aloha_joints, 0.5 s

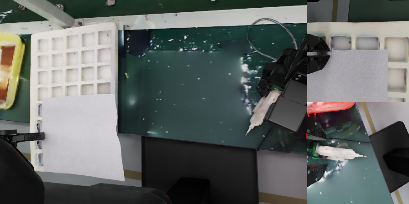R joints -4 -82 29 -123 16 -29 75, 216 -280 101, -23 11 -97, 43 90 1, 48. L joints -32 114 -89 -127 102 27 11, 90 446 38, 2 -11 -99, 8 -99 11, 9. Camera 154 -194 717, 7 32 -95, 2 -95 -32
[-0.566, 1.990, -1.545, -2.219, 1.779, 0.477, 0.198, 0.08, -0.066, -1.430, 0.499, -2.139, 0.285, -0.501, 1.315, 0.44]

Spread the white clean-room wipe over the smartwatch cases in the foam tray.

[-0.564, 1.990, -1.542, -2.210, 1.778, 0.484, 0.183, 0.26, -0.066, -1.430, 0.499, -2.139, 0.285, -0.501, 1.315, 0.45]
